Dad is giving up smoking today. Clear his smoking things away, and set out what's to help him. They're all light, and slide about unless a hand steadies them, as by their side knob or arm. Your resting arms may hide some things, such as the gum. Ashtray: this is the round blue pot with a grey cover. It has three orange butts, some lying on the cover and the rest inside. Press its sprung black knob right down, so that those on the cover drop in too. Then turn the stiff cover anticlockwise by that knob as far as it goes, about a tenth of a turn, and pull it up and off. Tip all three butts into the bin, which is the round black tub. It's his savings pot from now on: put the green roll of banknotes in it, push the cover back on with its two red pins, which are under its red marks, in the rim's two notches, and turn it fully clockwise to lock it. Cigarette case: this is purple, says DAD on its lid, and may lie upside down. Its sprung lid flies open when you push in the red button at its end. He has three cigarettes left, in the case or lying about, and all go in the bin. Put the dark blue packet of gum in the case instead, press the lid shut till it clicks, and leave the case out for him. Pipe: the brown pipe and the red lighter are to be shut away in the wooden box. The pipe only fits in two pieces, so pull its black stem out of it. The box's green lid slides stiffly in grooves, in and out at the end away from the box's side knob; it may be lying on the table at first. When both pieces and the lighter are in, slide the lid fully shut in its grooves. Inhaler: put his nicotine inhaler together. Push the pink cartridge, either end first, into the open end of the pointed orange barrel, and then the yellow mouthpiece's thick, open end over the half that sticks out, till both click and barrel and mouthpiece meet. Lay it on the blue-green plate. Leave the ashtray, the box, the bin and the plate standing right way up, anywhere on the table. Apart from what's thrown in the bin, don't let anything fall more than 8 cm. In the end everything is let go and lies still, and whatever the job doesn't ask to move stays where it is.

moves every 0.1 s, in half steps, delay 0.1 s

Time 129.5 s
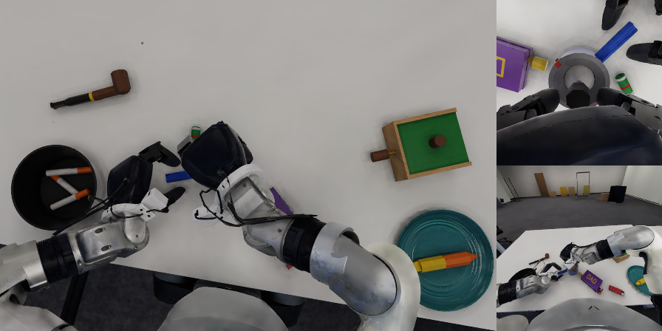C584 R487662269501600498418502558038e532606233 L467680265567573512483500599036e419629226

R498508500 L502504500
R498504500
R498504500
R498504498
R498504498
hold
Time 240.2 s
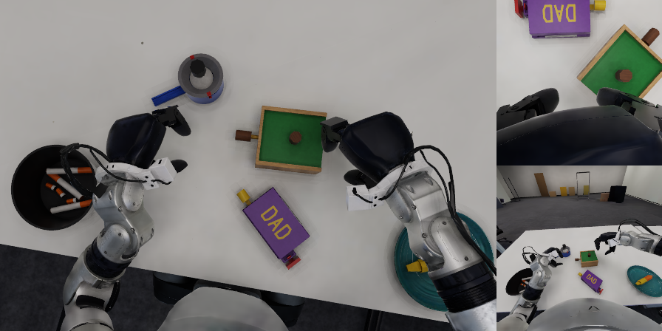C584 R534651269472595485444496583039e565610211 L472663276556583499512494599038e438656221

hold
hold
hold
hold
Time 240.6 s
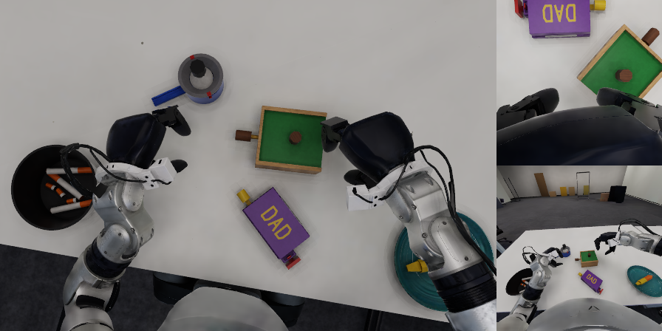C584 R534651269472595485444496583039e565610211 L472663276556583499512494599038e438656221

done
